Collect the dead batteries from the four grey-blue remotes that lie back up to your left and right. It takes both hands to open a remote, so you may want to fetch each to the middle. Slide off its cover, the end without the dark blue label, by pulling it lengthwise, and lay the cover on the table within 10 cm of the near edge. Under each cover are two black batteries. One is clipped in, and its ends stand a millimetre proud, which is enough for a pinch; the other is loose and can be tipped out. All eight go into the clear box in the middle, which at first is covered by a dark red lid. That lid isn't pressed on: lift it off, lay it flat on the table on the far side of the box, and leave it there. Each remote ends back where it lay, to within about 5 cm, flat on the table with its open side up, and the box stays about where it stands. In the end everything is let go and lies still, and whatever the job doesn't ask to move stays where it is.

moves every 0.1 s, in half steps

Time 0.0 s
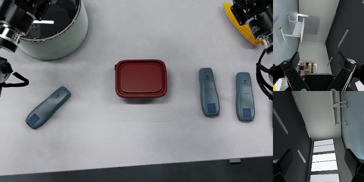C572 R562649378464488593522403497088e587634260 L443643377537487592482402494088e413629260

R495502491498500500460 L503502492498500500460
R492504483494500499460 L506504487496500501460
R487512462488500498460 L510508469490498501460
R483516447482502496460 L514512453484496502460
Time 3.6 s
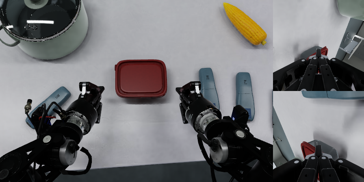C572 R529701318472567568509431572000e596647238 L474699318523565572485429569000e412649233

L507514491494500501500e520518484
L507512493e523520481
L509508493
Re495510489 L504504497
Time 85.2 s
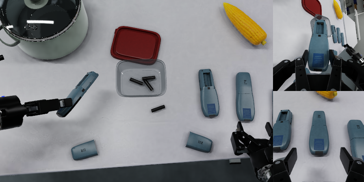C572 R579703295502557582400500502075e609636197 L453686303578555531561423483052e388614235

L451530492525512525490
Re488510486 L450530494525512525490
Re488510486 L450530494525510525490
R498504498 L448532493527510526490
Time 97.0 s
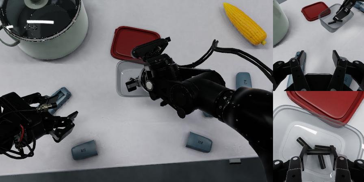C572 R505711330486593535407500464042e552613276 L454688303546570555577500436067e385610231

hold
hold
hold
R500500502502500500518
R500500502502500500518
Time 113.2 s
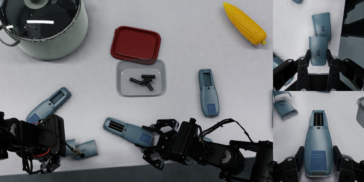C572 R500714286424557531463500407053e596637251 L446709276521598503517499401041e405591264

R504502502 L466502482502480500490
R504502502 L466502480502480500490
R504502502 L470502484500482500490
R504502502 L481508493500490500490
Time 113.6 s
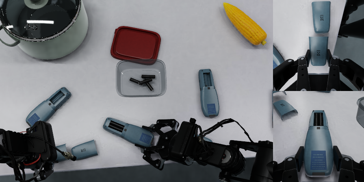C572 R500714286424557531463500407053e596637251 L441710272520598505528499404041e401591260

R504502502 L490514501
R504502502 L492514503502496500490
R504502502 L496514501
R504502502 L498514502
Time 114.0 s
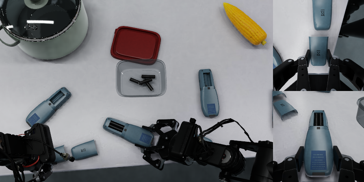C572 R500714286424557531463500407053e596637251 L439713271520598506530499405041e401593260

R504502502 L498514502500498498490
R504502502 L498510504
R504502502 L498504504
R504502502 L501500504
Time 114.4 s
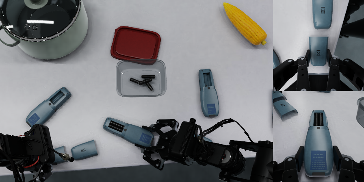C572 R500714286424557531463500407053e596637251 L439715271520598506531499405041e401595260

R504502502 L501500504
R504502502 L501500504
R504502502 L501500504
R504502502 L501500504
R504502502 L501500504
R504502502 L499500504
R504502502 L499500504502498500514
R504502502 L499498504502498500511
R504502502 L500484502500500500509
R504502502 L499470504
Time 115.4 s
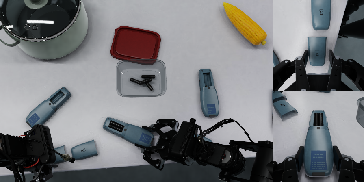C572 R500714286424557531463500407053e596637251 L440713271521598505530499405051e401594260

R504502502 L504454513502492502500
R504502502 L514444518499486504500
R504502502 L538460533499476504500
R504502502 L555482543499468504500
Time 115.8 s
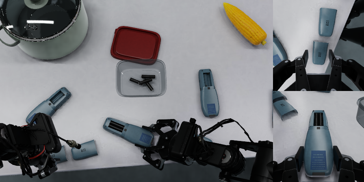C572 R500714286424557531463500407053e596637251 L444705275516598506544498410051e401589260

R504502502 L541494523498484502500
R504502502 L540498521498482504500
R504502502 L550500533495468507500
R504502502 L545500526498482504500
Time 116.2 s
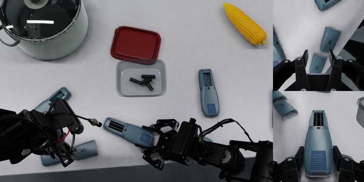C572 R500714286424557531463500407053e596637251 L453705280512599506559497419051e408592266

R504502502 L543500526498482504500
R504502502 L550500533495470505500
R504502502 L545498528500482502500
R504502502 L543500526498482504500
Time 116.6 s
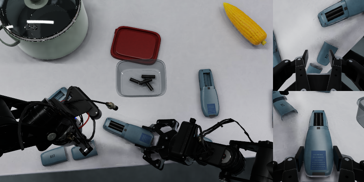C572 R500714286424557531463500407053e596637251 L462705285509600505572497430051e415595271

R504502502 L553500531495470507500
R504502502 L545498528498480504500
R504502502 L545498528498480504500
R504502502 L552498535495470505500e580492524
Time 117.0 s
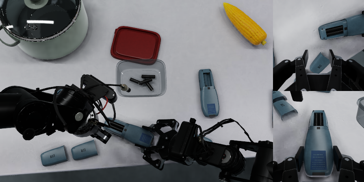C572 R500714286424557531463500407053e596637251 L471705290504600501584497446051e425597275

R504502502 L545496528499482504500e572480519
R504502502 L536502531501484506500
R504502502 L539508527497478506500
R504502502 L536506521499484504500
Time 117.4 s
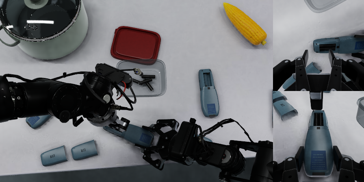C572 R500714286424557531463500407053e596637251 L479706295501600500591499459051e438597278

R504502502 L523518507500492502500e550498504
R504502502 L516526504e546498502
R504502502 L507522507
R504502502 L507518505502498502500
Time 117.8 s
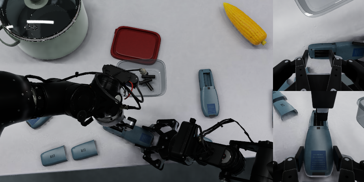C572 R500714286424557531463500407053e596637251 L482710296501600500592500462051e445598279

R504502502 L508514499
R504502502 L511508495
R504502502 L511504495
R504502502 L510504497e518494500
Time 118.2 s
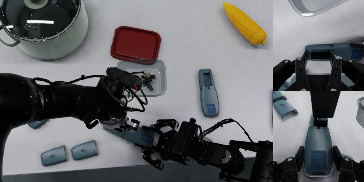C572 R500714286424557531463500407053e596637251 L484712295500600500593500463051e447600279

R504502502 L512502498e520494499
R504502502 L506500503
R504502502 L504502502
R504502502
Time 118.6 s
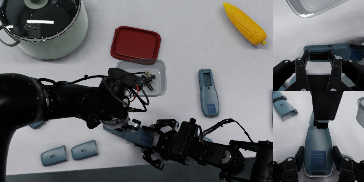C572 R500714286424557531463500407053e596637251 L485712295499600500593501462051e449599279

R504502502
R504502502
R504502502
R504502502
R504502502
R504502502
R504502502
R504502502 L502500498498500498483
R504502502 L502500498498500498483
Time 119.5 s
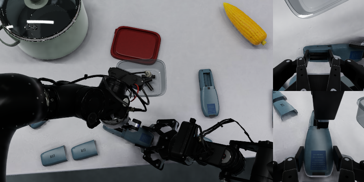C572 R500714286424557531463500407053e596637251 L485712295500600500593500462044e449599279

R504502502 L500500498500500500488
R504502502 L498498498500498500493
R504502502 L498496498500498500493
R504502502 L498496498498500500493
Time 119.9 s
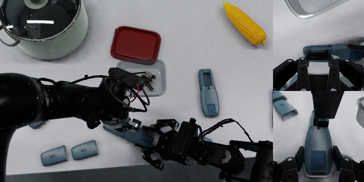C572 R500714286424557531463500407053e596637251 L485712295500600501592500462041e449599279

R504502502
R504502502
R504502502
R504502502
R504502502
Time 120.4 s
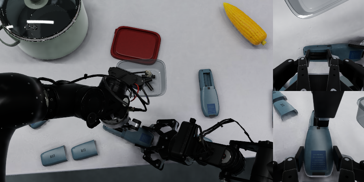C572 R500714286424557531463500407053e596637251 L485712295500600500592500462041e449599279

R504502502
R504502502
R504502502
R504502502
R504502502 L500500502
R504502502 L499492504
R504502502 L501486506
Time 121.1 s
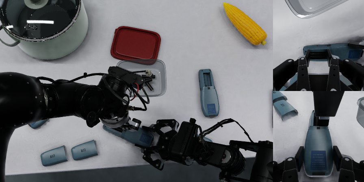C572 R500714286424557531463500407053e596637251 L485711295500600499592499462041e449598279

R504502502 L506468519508498497490
R504502502 L512454534515498494490
R504502502 L521450559525498491504
R504502502 L528452578534498490500e504460497
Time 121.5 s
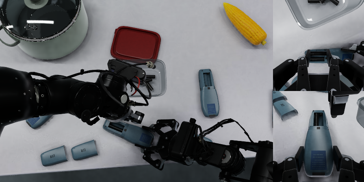C572 R500714286424557531463500407053e596637251 L489702302505599511593499463041e448592279

R504502502 L530466578534500488490e510476497
R504502502 L529482576532500490490
R504502502 L520494551521500495504
R504502502 L524498551521500493500
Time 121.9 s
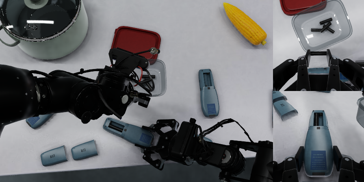C572 R500714286424557531463500407053e596637251 L494698315512595529593499464041e449591278

R504502502 L528500562527500491490
R504502502 L520502547521500495490
R504502502 L516518532513502496504
R504502502 L512528534511502495500
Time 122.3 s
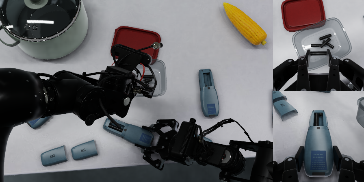C572 R500714286424557531463500407053e596637251 L497700324517590541593499463041e451595279

R504502502 L510530532508500497490
R504502502 L508516519e496532499
R504502502 L505516511504502501504e494530499
R504502502 L501520510
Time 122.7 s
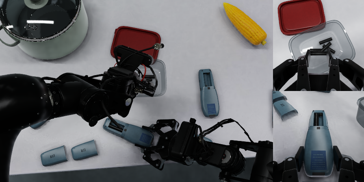C572 R500714286424557531463500407053e596637251 L498704327518589543593499463041e451601279

R504502502 L496518514502498500490
R504502502 L503516508
R504502502 L505516507502502500504
R504502502 L503516506e496526498
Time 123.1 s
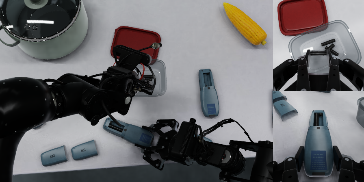C572 R500714286424557531463500407053e596637251 L498707329518588543593500463041e451604278

R504502502 L501514506502500500490e494528497
R504502502 L501512508
R504502502 L497504510502498500504
R504502502 L501500506
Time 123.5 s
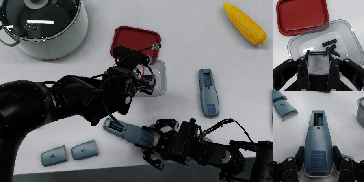C572 R500714286424557531463500407053e596637251 L498709330517588543593499464041e450607278

R504502502 L504500502502502500490
R504502502
R504502502 L502500502502500500504
R504502502
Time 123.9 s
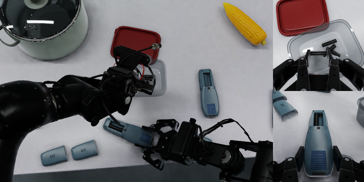C572 R500714286424557531463500407053e596637251 L498709330517588543593499464041e450607278

R504502502 L502500502500500500490
R504502502
R504502502 L502500500500500500504
R504502502
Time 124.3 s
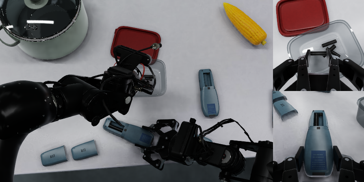C572 R500714286424557531463500407053e596637251 L498709330517588543593500463041e450608278

R504502502 L502500500500500500490
R504502502
R504502502 L500500500500500500504
R504502502
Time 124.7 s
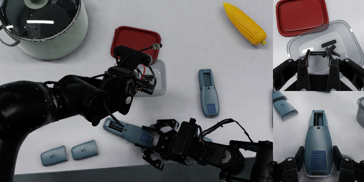C572 R500714286424557531463500407053e596637251 L498709330518588544593500463041e451608278

R504502502 L500500500500500500490
R504502502 L500500500500500500519
R504502502 L498500500500500500520
R504496502496500501490 L496490498500500500514
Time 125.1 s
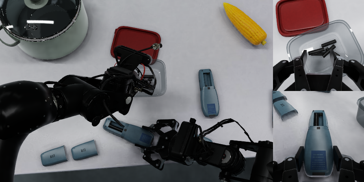C572 R500714286424557530463499407053e596637251 L499709329518589543593500463058e450607278

R504490502494500501490 L492480497
R502476502490502503490 L482454502
R496462501485502506490 L474436499
R494456503485504508490 L463432493504502499500e443444501
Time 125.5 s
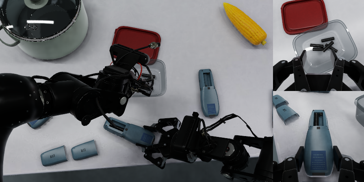C572 R501710286423559526461490409053e598634252 L496701326518589543592499462059e446600279

R495460505483506508490 L453436488506504497500e434444496
R496470503487504506490 L459454491506502497500
R499470510485508510490 L455468488508504497500
R500468512478512513490 L446476479508508497500
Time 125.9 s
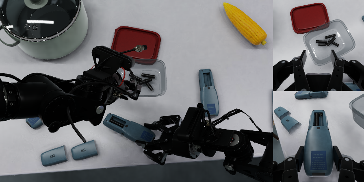C572 R501705287422558523457475414053e600632252 L489693322523586546590499457059e435592278

R504468517476516515490 L439482474508508497500
R504470517474518515490 L443484477509508495500
R506472515474518515490 L444488477509508495500e458474483
R504470515474518515490 L446490479509508495500e462476483
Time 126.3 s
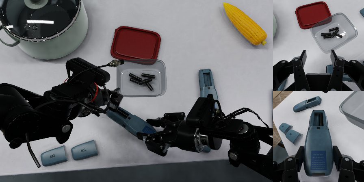C572 R502699290419554522449454427053e602631250 L479691317529582549587499450059e425587275

R506472517472518513490 L450492480508508497500
R506470517474518515490 L450494480507506495500
R506470517474518515490 L454494480507506495500
R506472515474518515490 L452496480506504497500
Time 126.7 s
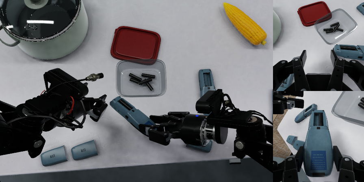C572 R504694293417551522446435446053e603631249 L470690312535578552583499445059e418585271

R504472517474518515490 L458496481506504497500
R504474517474518515490 L460498481504504497500
R504480519474518515490 L462498483504504497500
R503484521474518515490 L464498485504504497500
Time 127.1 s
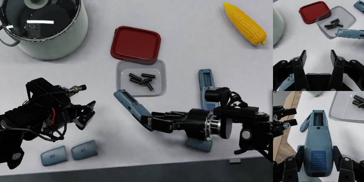C572 R505690296415547523448421468053e604631248 L464689308540575553580499440059e412585267

R499488520476518515490 L468498486504504497500
R495490520476518517490 L469496488
R496492518474518517490 L471498488504502499500
R495490520474518517490 L475496491504502497500
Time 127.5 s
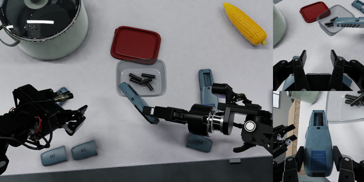C572 R506689300413543526454411492053e603633247 L459689306543573553578500438059e408585264

R495490520476518517490 L475498489502502498500
R495490520476518517490 L477498493e471506476
R496490518474518517490 L482498496502500498500e473508476
R496490518474518517490 L486496498
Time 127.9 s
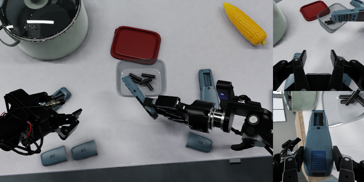C572 R506688304412538529465408516053e602635246 L456689304545572553577500436059e403586261

R496492518476516517490 L488496498
R495492520476516517490 L488498498502500498500
R495490520473518519490 L490498497
R495490520474518517490 L486500498
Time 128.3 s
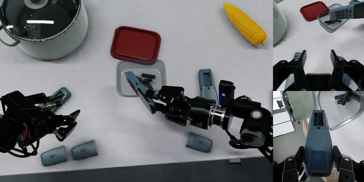C572 R506687307412534534480410538053e601637245 L455689303546571554576500436059e402586260

R496492518474518517490 L490498501e484504484
R495490520476518517490 L494498501e484506484
R498494518475518519490 L494498503
R498494516475518519490 L494498503
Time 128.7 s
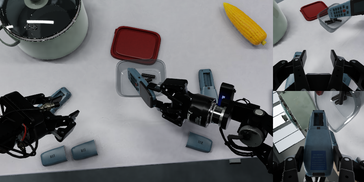C572 R506686311413530539497417556053e600640244 L455689303546571554577499436059e400587259

R498498514475516521490 L494498503
R498498514475516521490 L496498503
R500500512475516521490
R498498512477516523490
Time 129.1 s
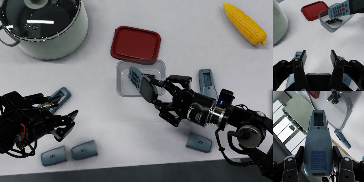C572 R507687314414524544516430570053e598643242 L454689303545571554577500436059e400587258

R498500512477516523490
R499500510477514523490
R499500510475514521490
R500500512475516521490 Le493504493
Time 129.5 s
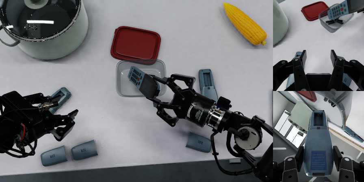C572 R507687316415519550534448578053e596646240 L454688303545571554577500436059e400587258

R498500512477516523490 Le491506493
R499502510477516521490
R499500508480512518490
R497498508484510516490
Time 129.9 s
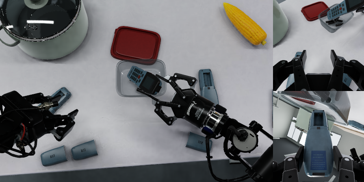C572 R508688318418516555548466581053e594648238 L454688303545571554577500436059e399587257

R497498508489508511490
R498498504493504507490
R498494502
R498496502
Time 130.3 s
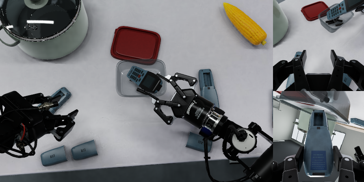C572 R508688318419516557552472581053e593649237 L454688303545571554577500436059e399587257

R498494502
R496494501
R498494502
R498496502
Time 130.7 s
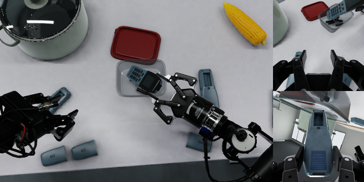C572 R508688319419515557552472581053e594649237 L454688303545571554577500436059e399587257

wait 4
R502498498504498497490
R504498497509498491490
R513496494518496484490
R518496488523492477490
